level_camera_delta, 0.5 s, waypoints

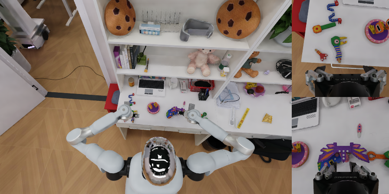R 304 1327 584, -14 88 46, 96 23 -15, 34. L -134 1269 521, 7 96 26, 100 -7 -3, 102. Camera 1442, -1 87 49, 100 1 0

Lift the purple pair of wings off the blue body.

R497528519500500500498 L500500500500500500500
